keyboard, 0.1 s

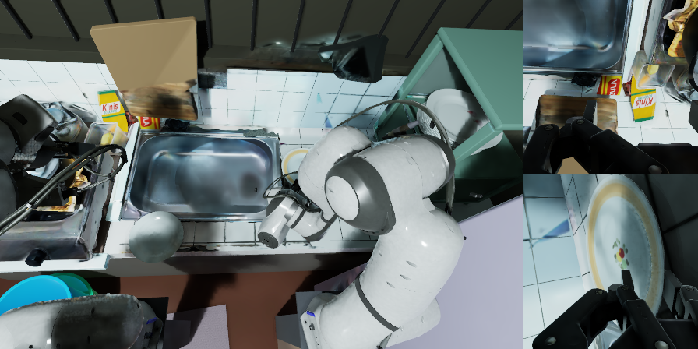R 226 924 476, 41 46 79, -22 89 -40, 35. L -386 538 336, -4 86 51, -100 -1 -7, 88. Camera 1054, 8 87 48, 100 -9 0

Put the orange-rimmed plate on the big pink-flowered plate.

R> w1 x1
